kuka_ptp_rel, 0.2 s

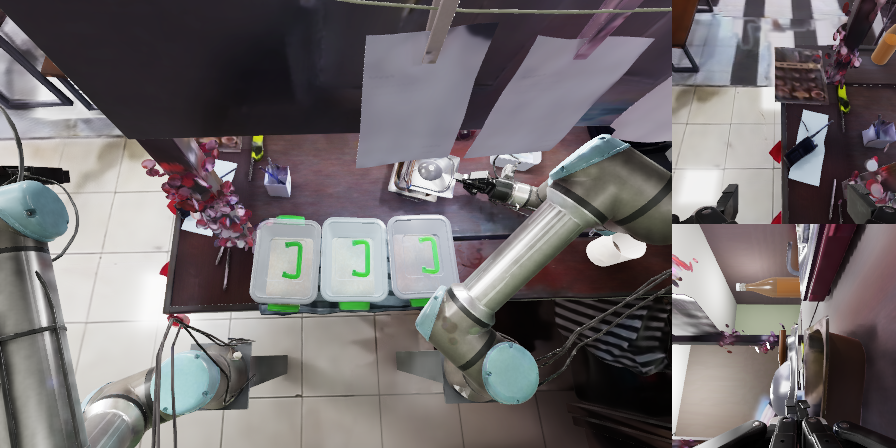R joints 44 -34 93 -58 -26 90, 572 -383 89, 34 94 0, 0 0 -100, 4. L joints 110 -114 107 -109 -99 -163, 366 557 523, 46 -1 -89, 0 -100 1, 88. Camera 47 20 1094, 35 0 -94, -2 -100 0

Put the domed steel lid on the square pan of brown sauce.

R: PTP_REL {A1 0.46, A2 0.09, A3 0.31, A4 -0.38, A5 0.46, A6 -0.01}
R: GRIP(0.3)
L: GRIP(87.6)
